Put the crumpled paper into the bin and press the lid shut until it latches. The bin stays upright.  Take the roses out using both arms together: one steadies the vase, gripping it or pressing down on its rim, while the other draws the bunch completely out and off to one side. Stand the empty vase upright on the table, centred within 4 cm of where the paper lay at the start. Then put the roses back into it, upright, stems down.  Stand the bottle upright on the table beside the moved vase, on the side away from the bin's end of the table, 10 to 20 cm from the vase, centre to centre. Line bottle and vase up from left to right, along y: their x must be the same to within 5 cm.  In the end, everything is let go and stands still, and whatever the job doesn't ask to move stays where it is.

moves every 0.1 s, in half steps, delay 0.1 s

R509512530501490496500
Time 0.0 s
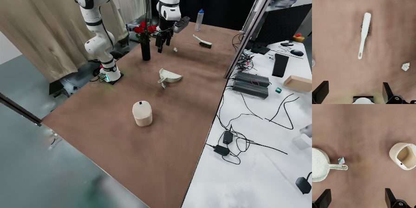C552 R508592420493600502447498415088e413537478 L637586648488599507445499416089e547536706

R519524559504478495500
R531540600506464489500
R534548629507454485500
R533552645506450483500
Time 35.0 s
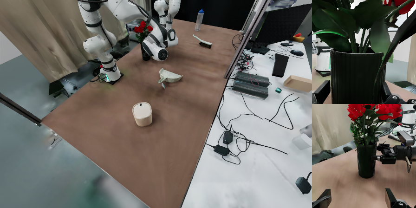C552 R484645510472541587595498532088e415538475 L470668576404499473473500596085e545565657

R498492590520498515500 L499508504
R498494573517496514500 L499508504
R493498573517496514500 L499508504
R494498578517496512500 L499508504
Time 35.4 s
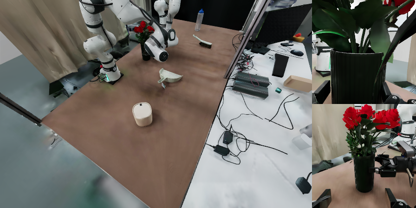C552 R483644521469531590595499533088e419540474 L470668576404499473473500596085e545565657

R492500590519498512500 L499508504
R492502571513498511500 L499508504
R485502573516496509500 L499508504
R479502577518496508500 L499508504
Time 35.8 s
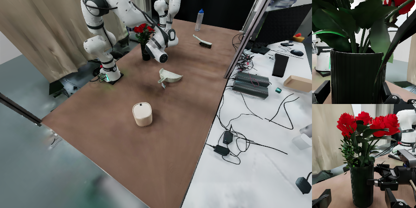C552 R482645533468521592595500533088e422542473 L470668576404499473473500596085e545565657

R474502586520496509500 L499508504
R478502569517496506500 L499508504
R475504572517496506500 L499508504
R474502576517496506500 L499508504
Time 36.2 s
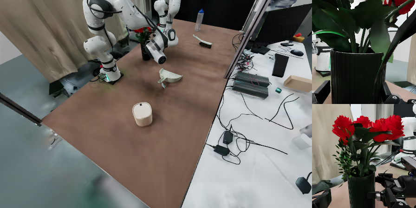C552 R479646544467511594594501533088e426544472 L470668576404499473473500596085e545565657

R469502584519496506500 L499508504
R474500567516496503500e524522478 L499508504
R473498569512496502500e521520481 L499508504
R474496574512496502500 L499508504
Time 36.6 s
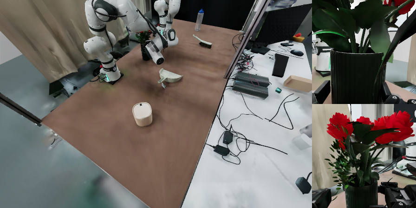C552 R475648555467504594594501533088e430547471 L470668576404499473473500596085e545565657

R481492553508496501500 L499508504
R477490560506496500500 L499508504
R477490564 L499508504
R480490555 L499508504
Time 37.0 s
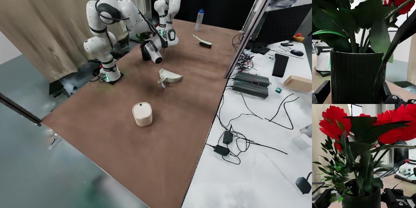C552 R472648564467500594594501533088e432548470 L470668576404499473473500596085e545565657

R477490558 L499508504
R478490554 L499508504
R479490552e501500503 L499508504
R482492543e501502498 L499508504
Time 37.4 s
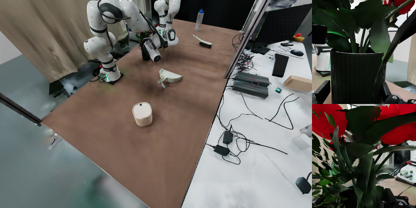C552 R469648572466500594594501534088e433548472 L470668576404499473473500596085e545565657

R484490537 L499508504
R489488528 L499508504
R493488523 L499508504
R493488523 L499508504
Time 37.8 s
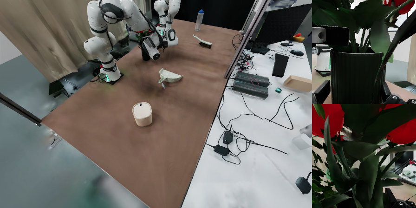C552 R467648577466501594594501534088e433548473 L470668576404499473473500596085e545565657

R493488523 L499508504
R492488525e504506489 L499508504
R492488525e504508487 L499508504
R494486519 L499508504
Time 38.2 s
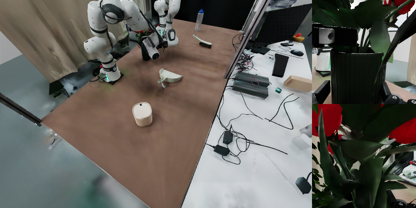C552 R465649580466501594594501534088e434549473 L470668576404499473473500596085e545565657

R498484512 L499508504
R501484504 L499508504
R503484503 L499508504
R501484503 L499508504
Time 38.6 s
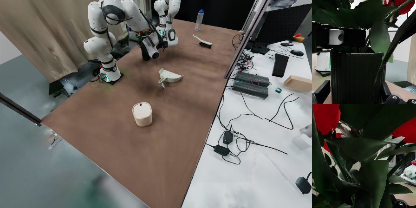C552 R465649581466501594594501534088e434549472 L470668576404499473473500596085e545565657

R501484503 L499508504
R501484503 L499508504
R501484503 L499508504
R501484503504498499460 L499508504
R501486503503498499460 L499508504
R502490501502498501460 L499508504
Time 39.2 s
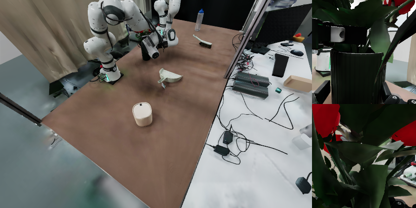C552 R465648581466500594594500534076e434549472 L470668576404499473473500596085e545565657

R500492500502498501460 L499508504
R500492500502498501460 L499508504
R500492500502498501460 L499508504
R500494500502498501460 L499508504
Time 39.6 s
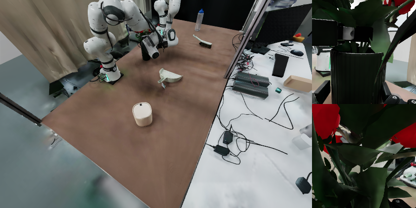C552 R465647581466500594594500534040e434550471 L470668576404499473473500596085e545565657

R500494500500498500461 L499508504
R500494500500498500467 L499508504
R500494500500498500467 L499508504
R500494500500498500467 L499508504
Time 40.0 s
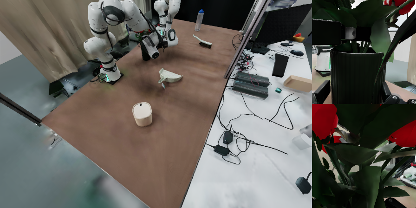C552 R465647581466500594594500534034e434550471 L470668576404499473473500596085e545565657

R500494500 L499508504
R500496500 L499508504
R501496498 L499508504
L499508504
L499508504
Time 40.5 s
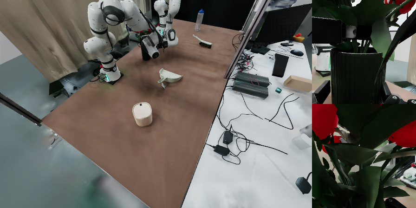C552 R465647581466500594594499534034e434550471 L470668576404499473473500596085e545565657

L499508504
L499508504
L499508504
L499508504
L499508504
L499508504
L499508504
L499508504
L499508504
